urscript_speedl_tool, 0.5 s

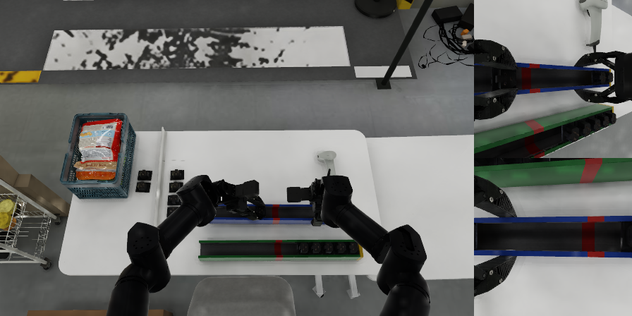R 268 1323 425, -1 100 0, 1 0 100, 62. L 71 1290 427, 62 79 0, -2 1 -100, 32. Camera 1362, -1 90 45, 100 1 0

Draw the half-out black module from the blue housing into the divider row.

speedl(in_tool([0.000, 0.001, 0.000, -0.01, 0.00, 0.00]), a=5) # right
rq_move(197) # right
speedl(in_tool([-0.094, 0.000, -0.074, 0.00, 0.00, 0.00]), a=5) # left
rq_move(255) # left
